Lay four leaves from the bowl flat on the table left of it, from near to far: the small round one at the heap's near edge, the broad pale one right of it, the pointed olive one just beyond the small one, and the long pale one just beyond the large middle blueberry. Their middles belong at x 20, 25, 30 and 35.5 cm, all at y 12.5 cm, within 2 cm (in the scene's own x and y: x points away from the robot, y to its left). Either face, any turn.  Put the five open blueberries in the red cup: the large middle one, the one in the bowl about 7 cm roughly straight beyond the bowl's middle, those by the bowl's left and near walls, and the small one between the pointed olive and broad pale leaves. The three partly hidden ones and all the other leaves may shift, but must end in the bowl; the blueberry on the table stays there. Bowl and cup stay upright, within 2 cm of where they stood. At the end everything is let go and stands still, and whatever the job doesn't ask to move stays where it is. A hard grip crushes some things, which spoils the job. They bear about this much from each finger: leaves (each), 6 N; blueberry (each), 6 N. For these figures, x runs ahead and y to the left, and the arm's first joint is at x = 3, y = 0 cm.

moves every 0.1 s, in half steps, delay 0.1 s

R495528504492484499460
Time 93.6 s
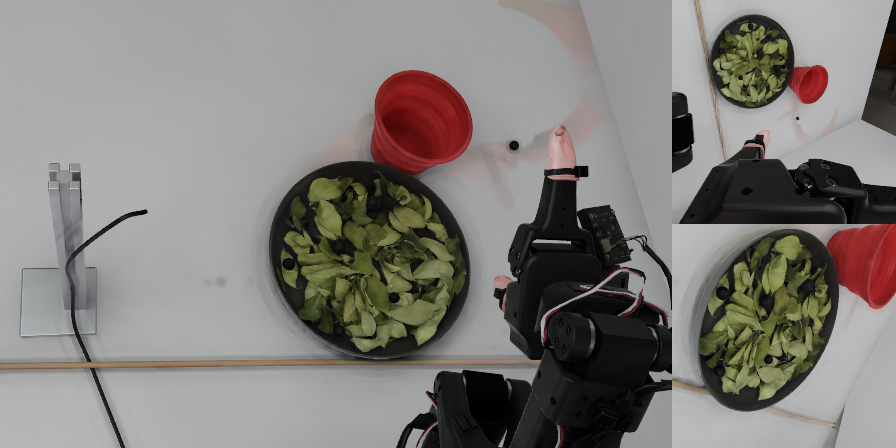C560 R566609302509582557510556418116

R488554507485468497460
R485580510475458495460
R483590511471452493460
R481604511469450492460
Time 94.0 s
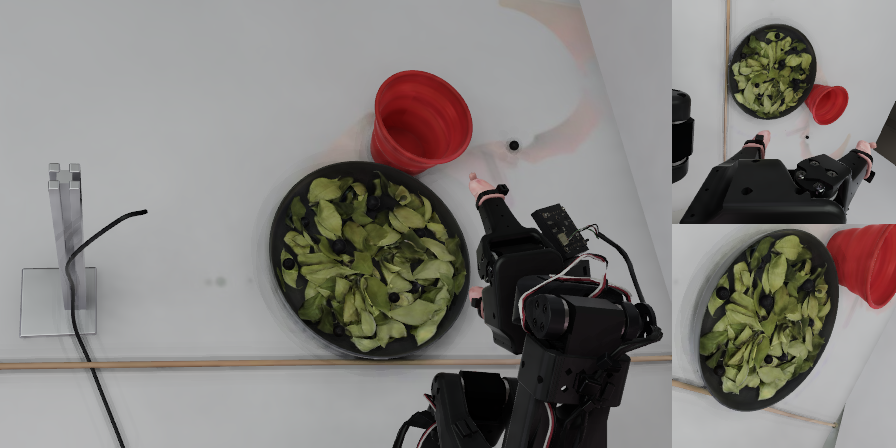C560 R565622303503589545528542414068

R481612511468450493460
R481604505468456493473
R483592501469460495486
R484574503473466496500
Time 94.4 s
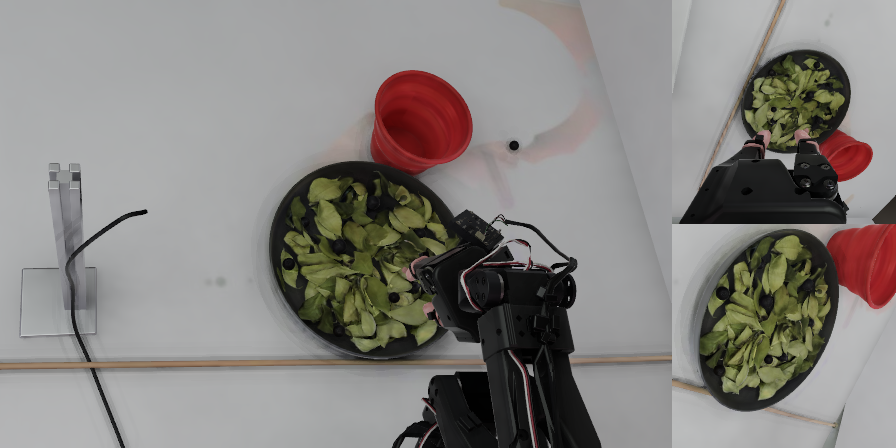C560 R562642306498596527556524420022

R486564502476470497500
R488556505480472498500
R486552509483474499500
R486552509484476500500
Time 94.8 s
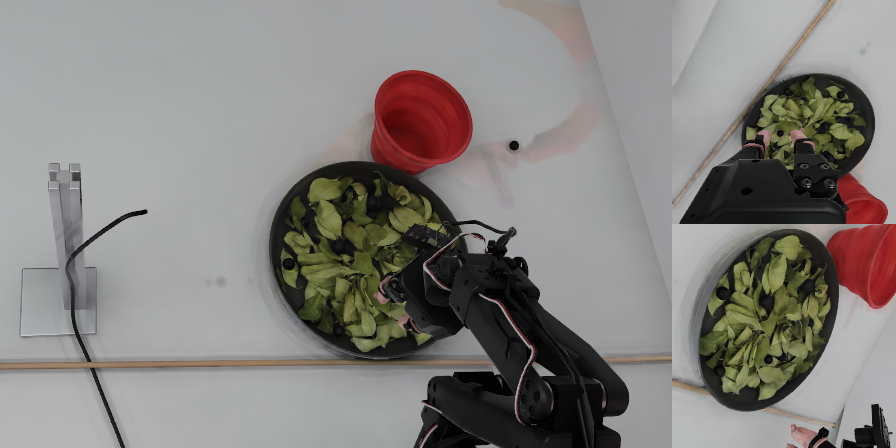C560 R561656306497599510570509429019

R486554509487478500500
R487560506488480502500
R487564506490482501500
R490562503493488501500
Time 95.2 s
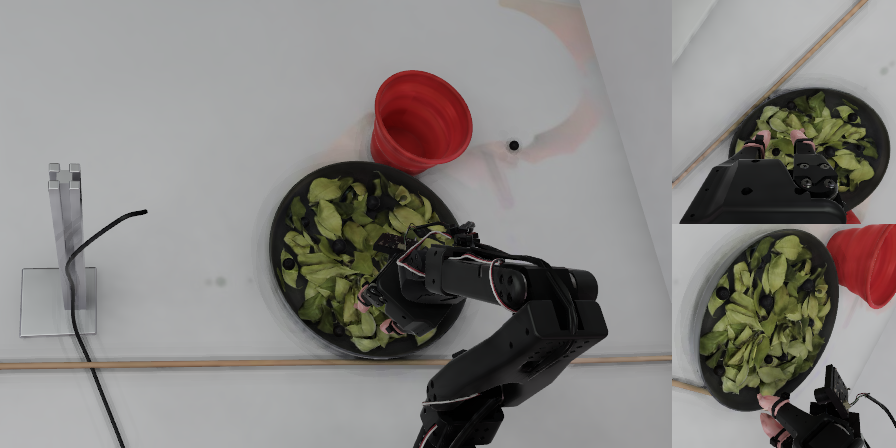C560 R560667307497600501578503438019

R491560502498492501500
R491536505501494502500
R493512504
R491500508504496502500
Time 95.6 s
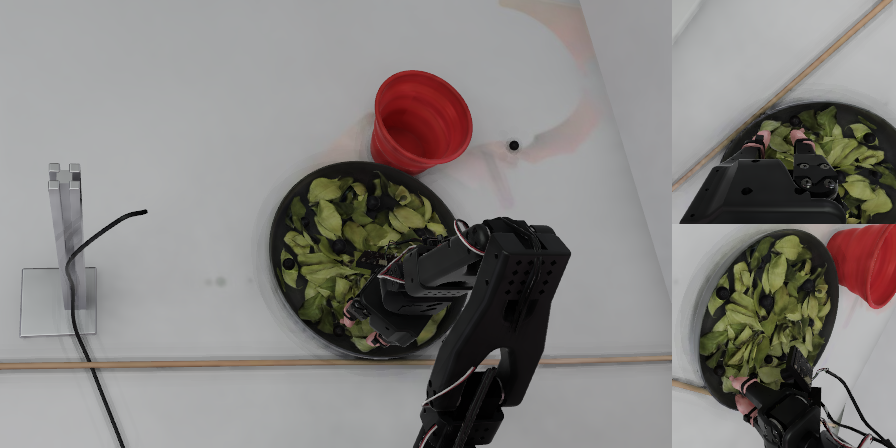C560 R560676307497600497580501439019

R492500509504496502500
R491500508503496503500
R492500506503496503500
R494500505
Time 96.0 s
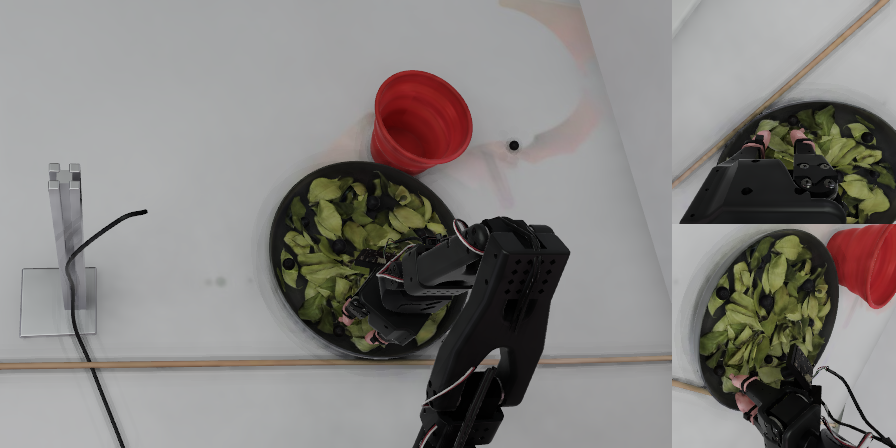C560 R559676307497600498580501440019

R497500503
hold
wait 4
R488514505
R480528507501500504500
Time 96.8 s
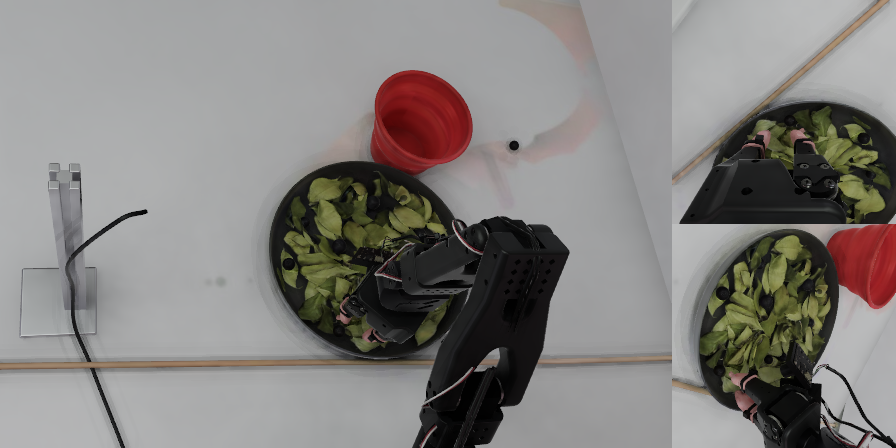C560 R558677308496600499581502441019

R484532503
R495532497
R499520496
R499508498
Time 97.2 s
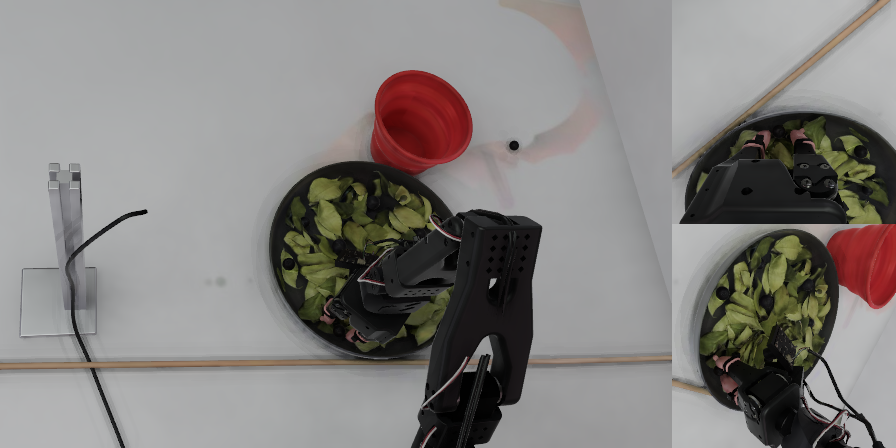C560 R556682309494600500582505443019

R500504497497502500495
R500502497497502500495
R500502494497502500495
R500502494497502500495
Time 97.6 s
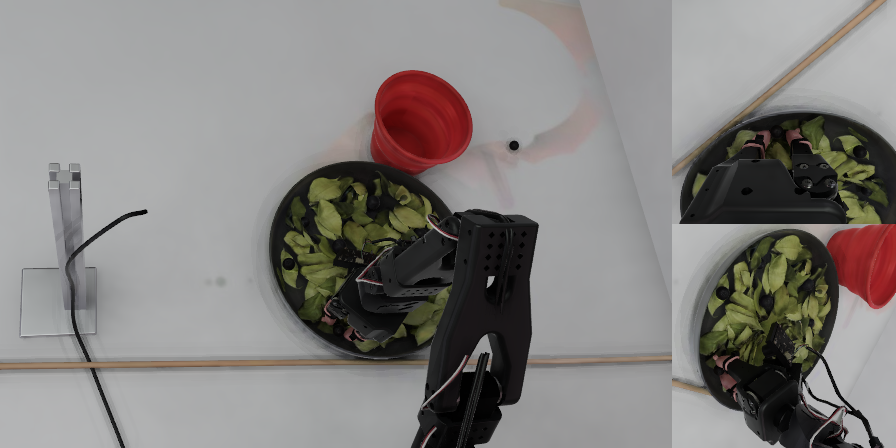C560 R556683309494600501582505443015

R502500496499502498495
hold
hold
hold
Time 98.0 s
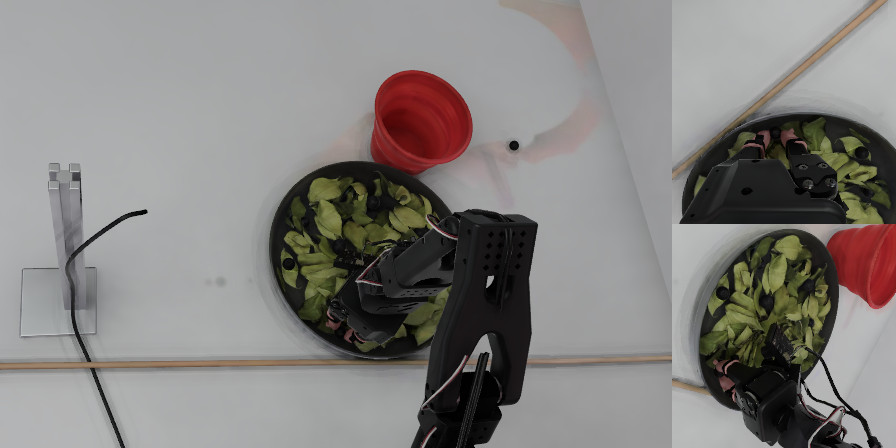C560 R556683309494600500582505442010

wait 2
R500484497
R502470493497500500500
R500456497
R500450500
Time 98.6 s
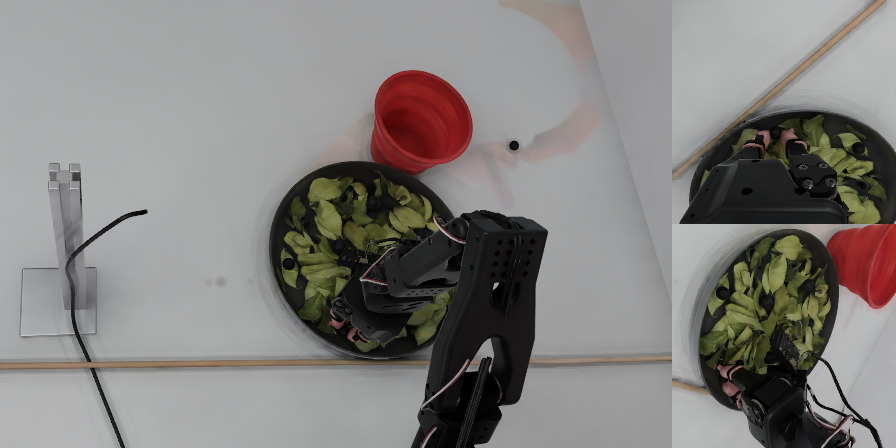C560 R556679308494600500581505442010

R498468501
R499488498
R500498494
R500500494
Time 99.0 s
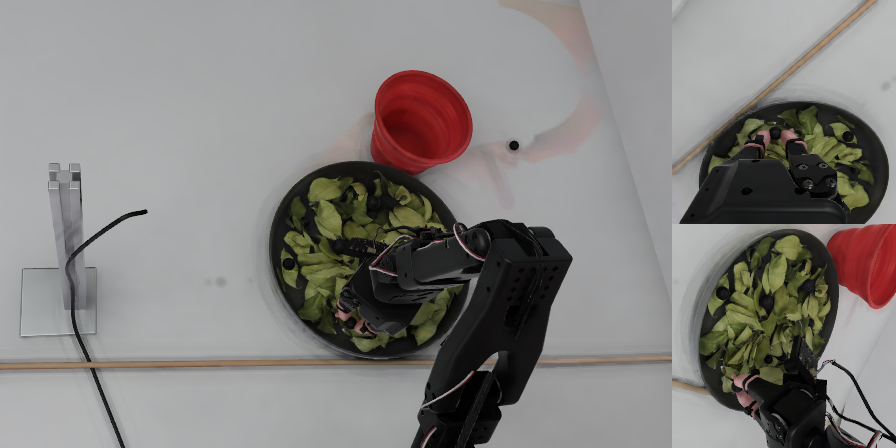C560 R556674309494600500581505442010

hold
hold
hold
hold
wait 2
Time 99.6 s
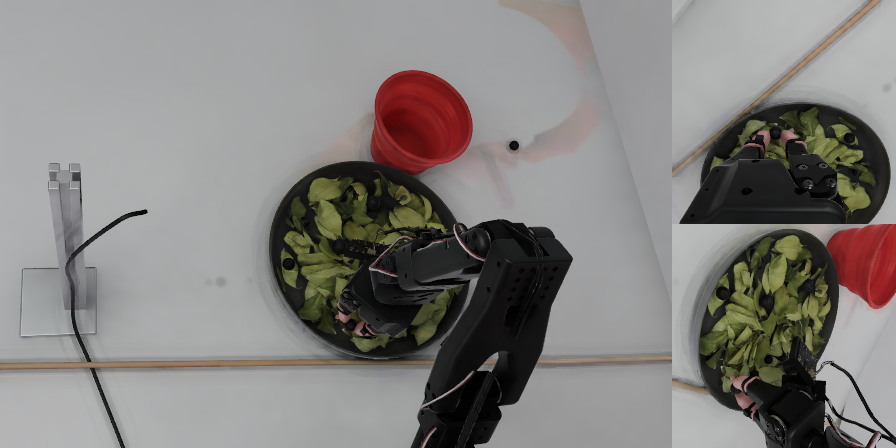C560 R556674308494600500581504442010

R510486531512496498500
R522476560525492495500
R533460592538486492500
R542448611545482488500
R544446617544480484500
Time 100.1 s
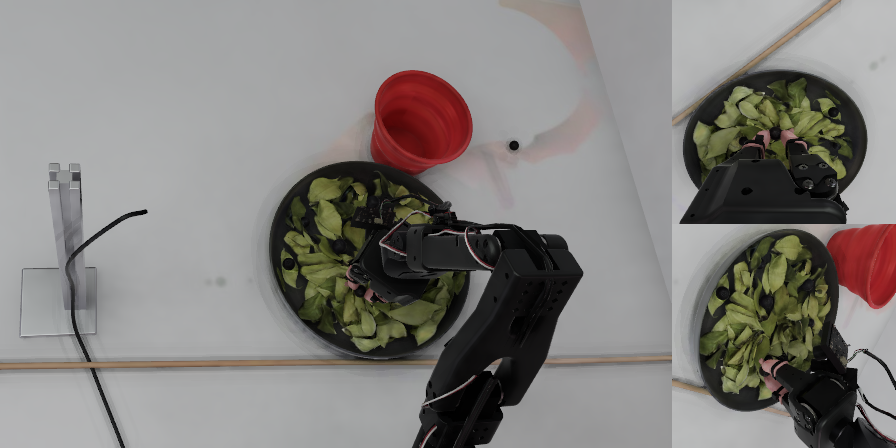C560 R558669319496599514587511452010

R546448613541480481500
R546454608539480478500
R547460602535480476500
R542476587524484479500
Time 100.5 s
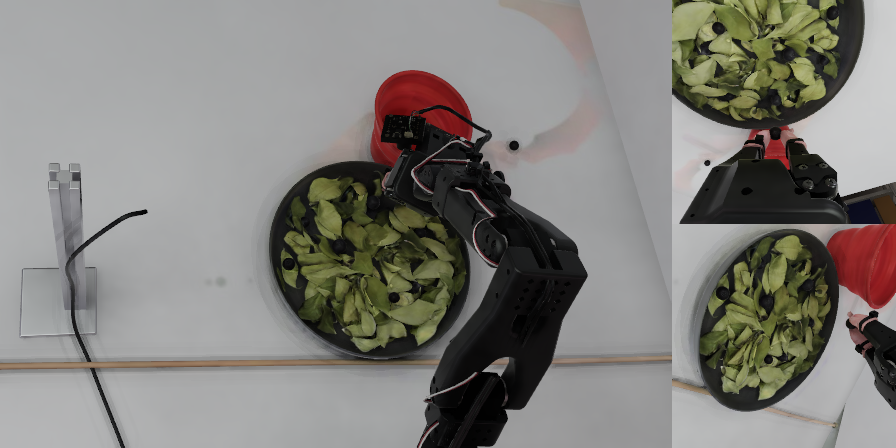C560 R565658342502590543595511472010

R539490574516488481500
R536506561510490484500
R534514555510492487500
R529536546512494490500
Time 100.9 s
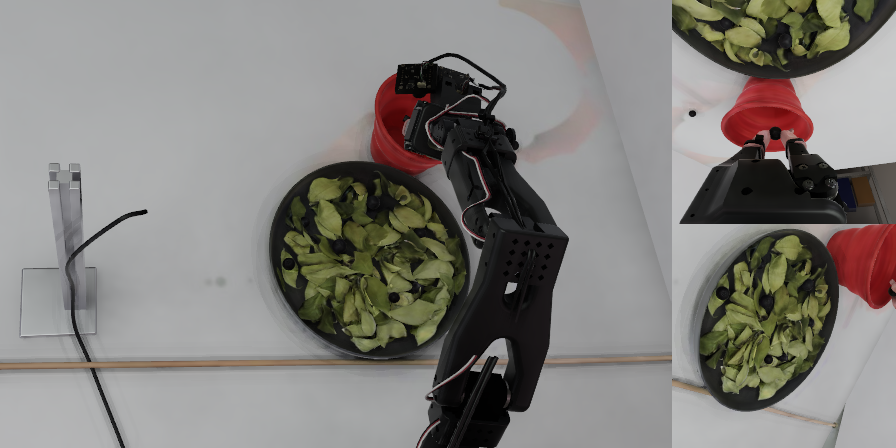C560 R570657357507584553599503483010

R524552540516494491500
R512562527512496495500
R504556520512496498500
R503534510507498499500
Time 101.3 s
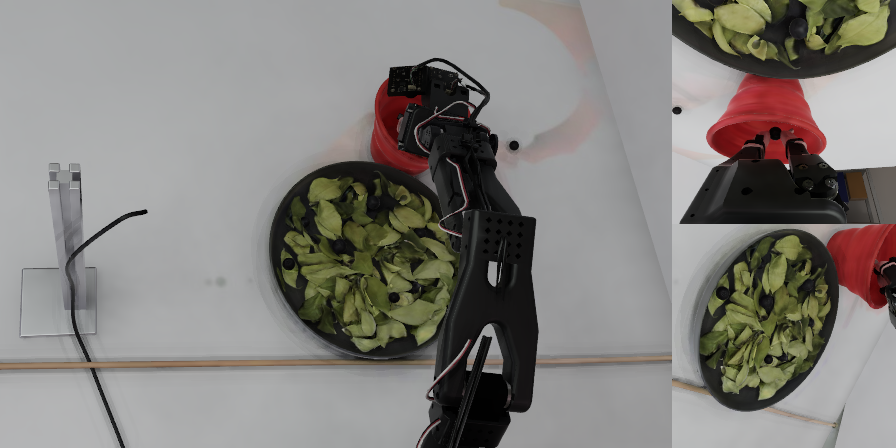C560 R572667363507581559599500487010

R504512505
R507498505
R507496505
R507496505
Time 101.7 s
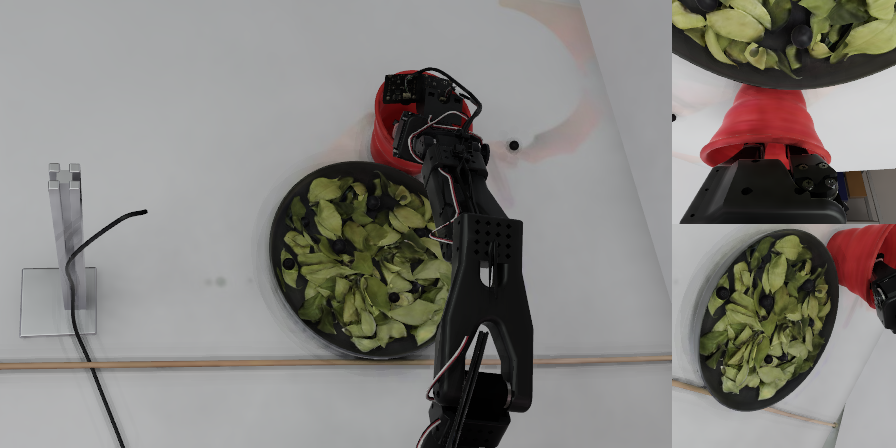C560 R572670364507580560599501487010

R505498503
R504500502
hold
hold
